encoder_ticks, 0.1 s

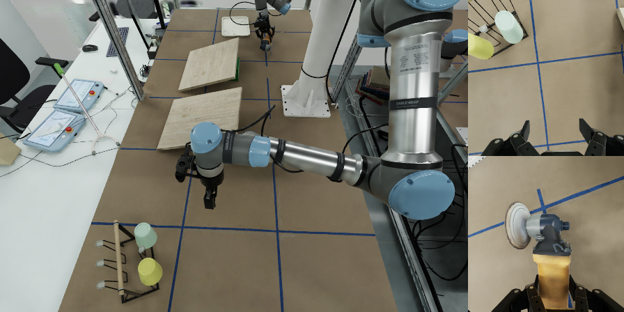R joints 36 -117 109 -41 130 -10, 192 -559 55, -25 16 -96, 92 -27 -28, 54. L joints -88 -85 -107 -82 -135 1, 459 762 255, 0 0 -100, -11 -99 0, 87. Camera 374 1121 1000, 3 -57 -82, -100 -3 -1
2456,712,3286,1581,3525,1939,54,1050,1081,833,1110,510,2057,87

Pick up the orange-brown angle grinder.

2450,687,3331,1575,3495,1942,14,1071,1097,801,1098,523,1976,87
